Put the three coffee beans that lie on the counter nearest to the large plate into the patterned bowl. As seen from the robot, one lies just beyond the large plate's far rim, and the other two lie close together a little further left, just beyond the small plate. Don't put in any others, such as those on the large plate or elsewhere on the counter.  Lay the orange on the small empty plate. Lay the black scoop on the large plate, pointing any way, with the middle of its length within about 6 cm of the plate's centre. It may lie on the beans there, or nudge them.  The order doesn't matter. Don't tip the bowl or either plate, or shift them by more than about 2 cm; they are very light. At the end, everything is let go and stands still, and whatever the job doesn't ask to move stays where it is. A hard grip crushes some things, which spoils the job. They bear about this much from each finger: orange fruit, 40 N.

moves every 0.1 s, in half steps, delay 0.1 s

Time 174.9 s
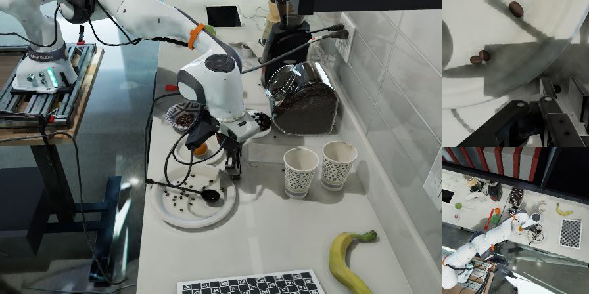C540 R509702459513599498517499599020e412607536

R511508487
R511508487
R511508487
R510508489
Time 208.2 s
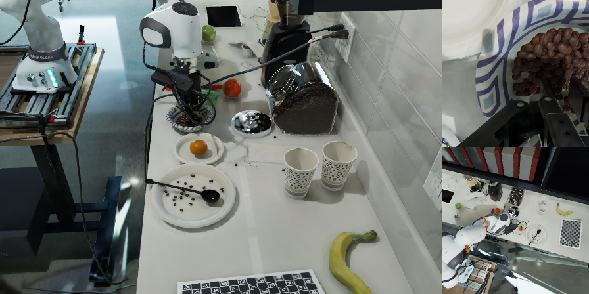C540 R473695519500600500418500557020e394554560

R501504498
R501504498
R503504499
R503504499
R503504499
R503504499
R503504499
R503504499
R503504499
R503504499
R503502499
R503500497
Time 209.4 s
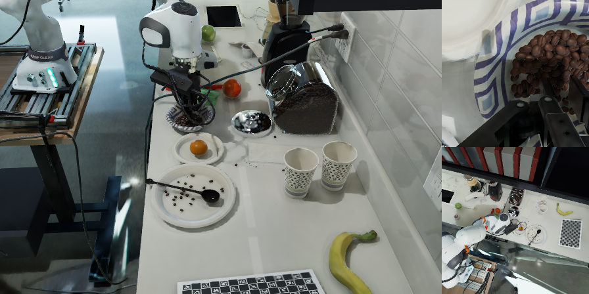C540 R473695519500600500418500557020e394554561

R505500498
R505500498
R503500497
hold
hold
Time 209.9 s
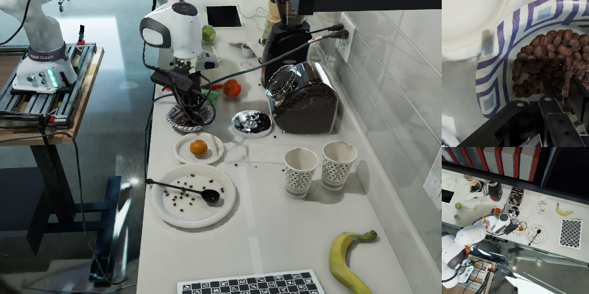C540 R473695519500600500418500557020e394554560

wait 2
R507470492
R512442483
R526432463499504502500
R531432447501508503500
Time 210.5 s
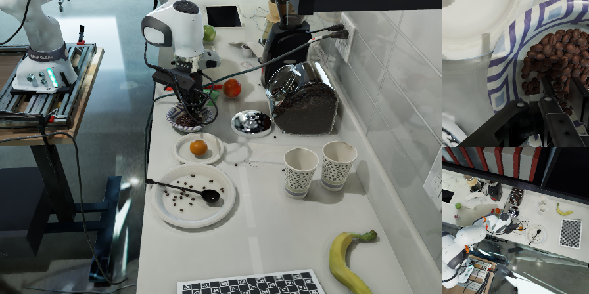C540 R476692517501600499418501557020e394554560

R534440440501512503500
R539462433503516503500
R546484429505520504500
R552502425505522504500
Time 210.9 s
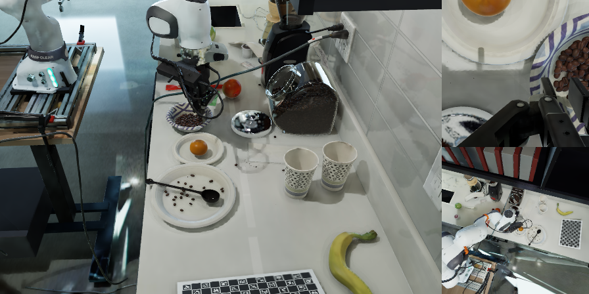C540 R481683508501600497421503562020e395555559

R557514423506524502500
R562516422506526502500
R563514425508526501500
R565512424508526501500
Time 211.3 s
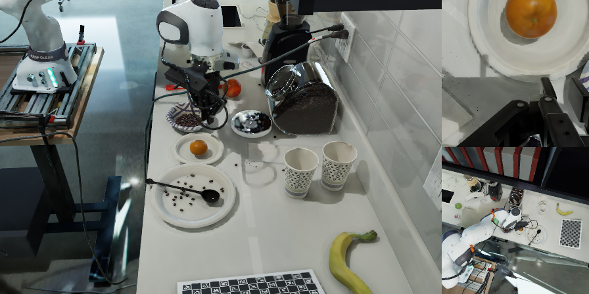C540 R489683496500600496429503570020e400562554

R567510424508524501500
R565510425506522500500
R567520426507520498500
R566530428507518498500
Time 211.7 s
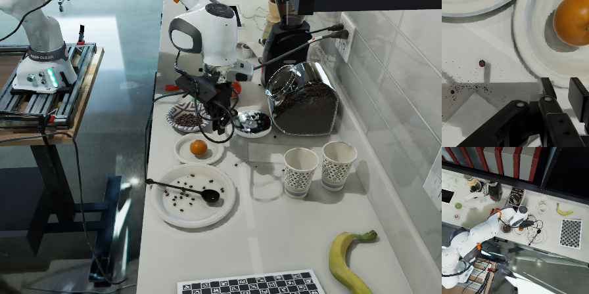C540 R497684484499600496437502578020e406572549

R555532441509514499500
R547542451509510499500
R539546461507506498500
R535546468507504498500
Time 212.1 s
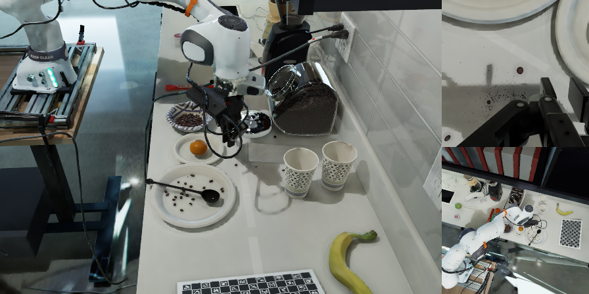C540 R503687476499600496441502581020e411584544

R524532479508504496500
R521528484508504496500
R515524488508504496500
R512522489509502499500
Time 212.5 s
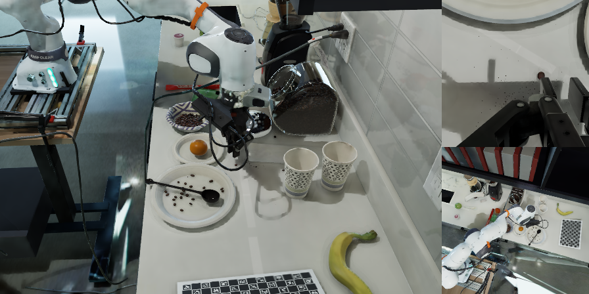C540 R506694472499600496442502581020e414595542

R509520493509502499500
R508518494508502496500
R506518494508502496500
R506518496508502496500
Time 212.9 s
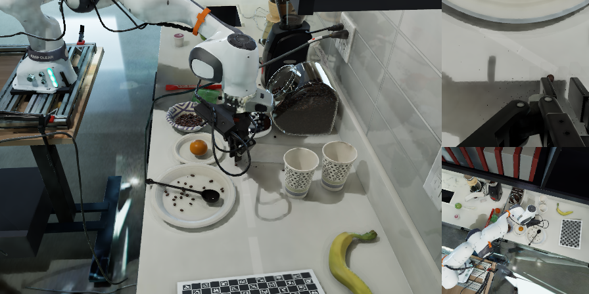C540 R508697471498600496442502581020e415600541

R506518494508502496500
R503514497510502497500
R501510498510502497500
R500504500510502497500
